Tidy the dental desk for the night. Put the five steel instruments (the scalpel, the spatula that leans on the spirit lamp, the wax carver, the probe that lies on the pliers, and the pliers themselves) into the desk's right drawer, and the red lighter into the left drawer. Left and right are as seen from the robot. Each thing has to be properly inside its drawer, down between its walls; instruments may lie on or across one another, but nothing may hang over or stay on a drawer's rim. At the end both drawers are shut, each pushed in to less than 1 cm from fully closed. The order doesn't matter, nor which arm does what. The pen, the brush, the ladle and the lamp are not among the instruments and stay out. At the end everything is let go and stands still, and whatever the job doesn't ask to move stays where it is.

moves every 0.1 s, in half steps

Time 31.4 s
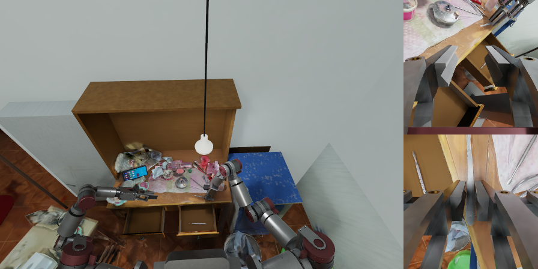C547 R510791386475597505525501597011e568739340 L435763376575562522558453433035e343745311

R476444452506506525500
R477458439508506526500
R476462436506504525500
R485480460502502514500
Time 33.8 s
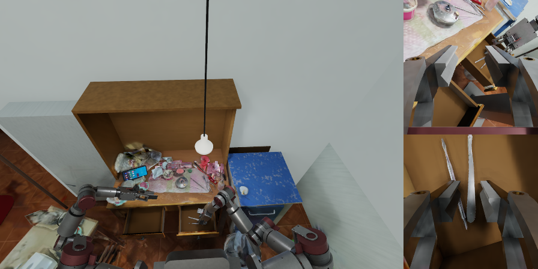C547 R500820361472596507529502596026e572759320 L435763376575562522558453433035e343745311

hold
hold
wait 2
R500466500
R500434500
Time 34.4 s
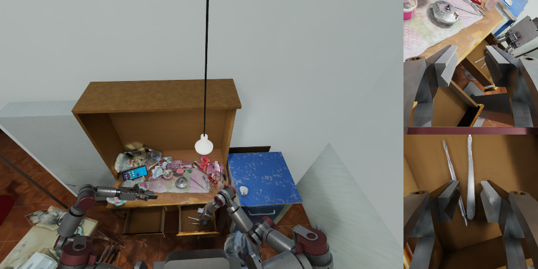C547 R501816361472596507529502596027e572758321 L435763376575562522558453433035e343745311

R498422504e492472541
R498420504e493468543
R501420507
R500420504
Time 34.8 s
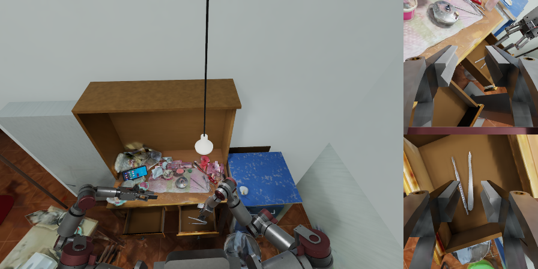C547 R501799361473596507529502596027e569752328 L435763376575562522558453433035e343745311

R497452503
R497486503
hold
hold
R493498515501504503500e497498501
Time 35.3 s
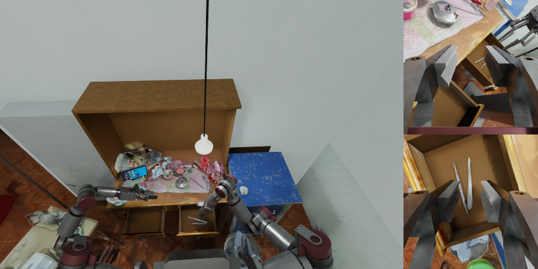C547 R501795362472596507530501595027e568749330 L435763376575562522558453433035e343745311

R481492557504516511500e496492505
R472486610506526516500e493484510
R473486646509534519500e489476515
R483488664511536520500e491474516
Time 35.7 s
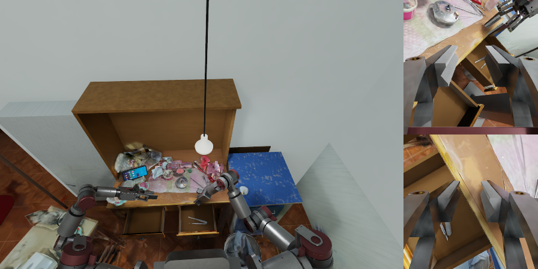C547 R495793387463591519548502587027e566746332 L435763376575562522558453433035e343745311

R496496659512534517500e491474516
R504500636511530514500e493476515
R509502601508520510500e495480511
R507502558505512504500e497486507
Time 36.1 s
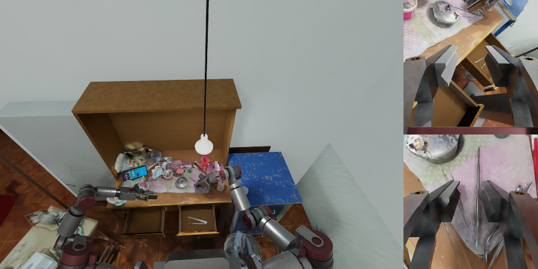C547 R496793413460585533564501577027e565742335 L435763376575562522558453433035e343745311

R502502521e498494504
R500500504
hold
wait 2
R502504505
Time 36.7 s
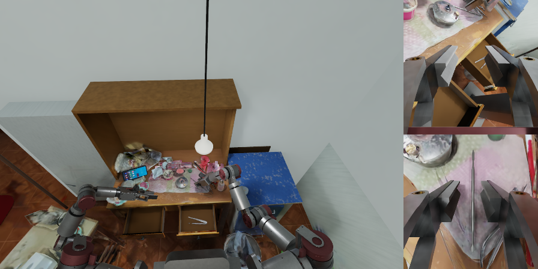C547 R496793414460585533565501576027e565741335 L435763376575562522558453433035e343745311

R502510510
R501518507
R502524501
R500526500
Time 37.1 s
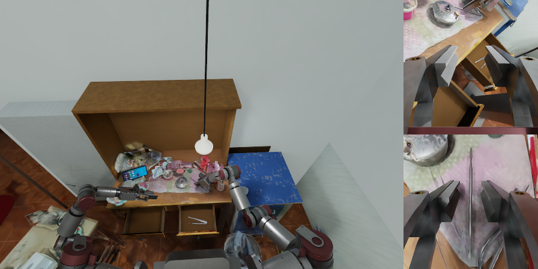C547 R496797415460585534565500576027e565742335 L435763376575562522558453433035e343745311

R500518500500500500474
R501504498500500500474e508508502
R501500498500500500486
hold
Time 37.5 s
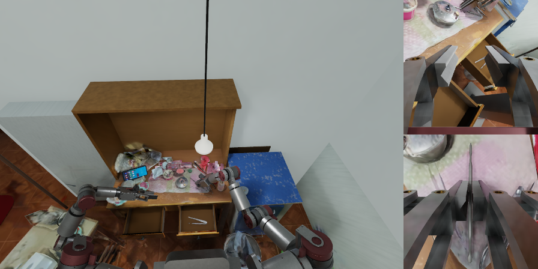C547 R496798415460585534565500576005e566742335 L435763376575562522558453433035e343745311

hold
hold
R500460491
R500420480
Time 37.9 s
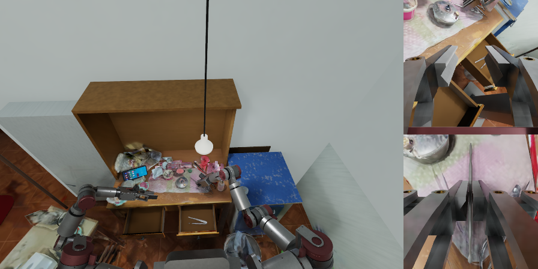C547 R496793414460585533565501576005e567743335 L435763376575562522558453433035e343745311

R497420454508488512496
R495436429512476521496
R500458414510476522496
R500456414511476525496e550562463
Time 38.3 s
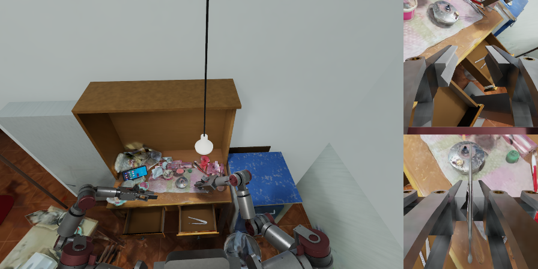C547 R495777399442575533551502586005e570752328 L435763376575562522558453433035e343745311

R500454414511474525496e554556468
R502454418512474521496
R501452417512474523496
R500452414511474525496
